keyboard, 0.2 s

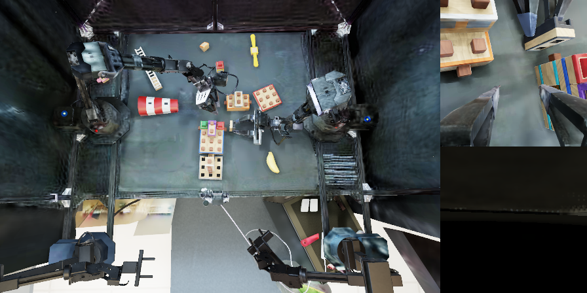R 72 1003 274, -96 27 5, -5 3 -100, 31. L -7 978 344, 53 71 -47, -16 -46 -87, 39. Camera 1035, 1 98 19, 100 -1 0

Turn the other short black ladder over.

R> w1 x11 L> x1
